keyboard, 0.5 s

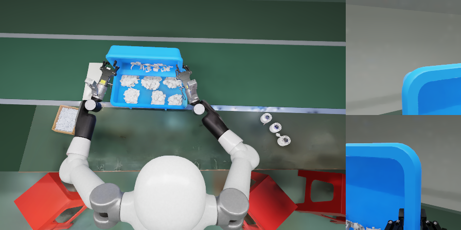R 38 962 614, -37 -27 89, 93 -8 36, 25. L -326 948 631, 37 -23 90, 93 7 -36, 24. Camera 1246, 0 94 33, 100 0 0

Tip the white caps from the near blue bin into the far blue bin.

R> a2 f13 s43 i18 l1 x25 L> a2 f15 s45 i18 l1 x24
